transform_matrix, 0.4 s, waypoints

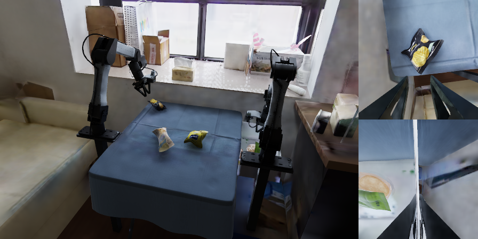R 346 -377 -54, 11 26 -96, 99 1 12, 5. L 355 282 91, -5 -42 -91, -99 11 0, 45. Camera -879 -256 671, 84 23 -50, 26 -96 0
right matrix: -0.039 0.993 0.114 0.346 0.967 0.009 0.256 -0.377 0.253 0.120 -0.960 -0.054; gripper: 0.005
left matrix: -0.098 -0.994 -0.051 0.355 -0.901 0.111 -0.419 0.282 0.422 0.005 -0.907 0.091; gripper: 0.045

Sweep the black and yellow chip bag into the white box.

right matrix: -0.039 0.993 0.112 0.346 0.967 0.009 0.256 -0.377 0.253 0.118 -0.960 -0.054; gripper: 0.000
left matrix: -0.091 -0.994 -0.067 0.347 -0.903 0.111 -0.416 0.284 0.420 0.023 -0.907 0.031
